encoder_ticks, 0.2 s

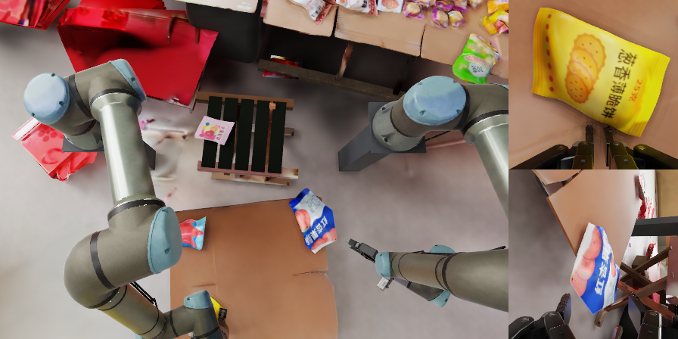R joints 269 -22 110 -135 -138 -128, -356 -389 232, 47 74 -49, 26 41 87, 64. L joints -70 -15 72 -147 -90 -57, -634 87 179, 0 0 -100, 98 -22 0, 13. Camera -304 -23 1426, 18 -1 -98, 0 -100 1
5107,1799,3295,509,477,593,64,1253,1874,2865,373,1022,1404,13

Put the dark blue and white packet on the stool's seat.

5107,1799,3295,509,477,593,64,1250,1877,2861,375,1021,1418,13
